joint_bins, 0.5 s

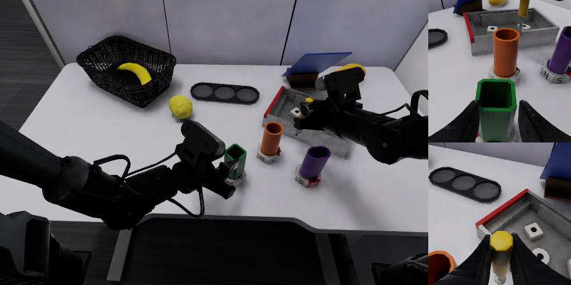R joints 24 82 -24 0 -24 0, 334 -168 150, 83 33 -45, 36 -93 0, 15. L joints -68 90 -16 -30 -48 15, 212 8 110, 66 -62 -42, -69 -73 0, 33. Camera -93 16 536, 63 4 -77, 5 -100 -1

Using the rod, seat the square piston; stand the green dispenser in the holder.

128 128 128 128 128 128 0 128 128 128 128 128 128 87
